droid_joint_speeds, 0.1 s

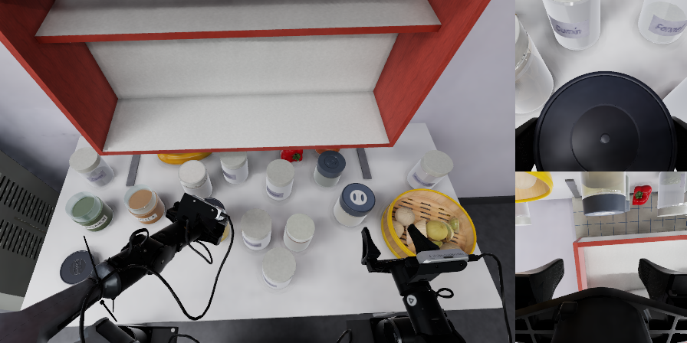R joints 2 1 0 1 14 7, 193 -285 186, 98 7 -18, -6 100 6, 100. L joints -31 74 -27 -6 0 3, 278 125 113, 61 -37 -70, -50 -86 1, 88. Camera -5 1 803, 51 -1 -86, -3 -100 -1

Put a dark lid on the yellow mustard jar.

[0.00, 0.00, 0.00, 0.00, 0.00, 0.00, 0.00, -0.02, 0.17, -0.13, 0.17, 0.21, -0.14, 0.52]
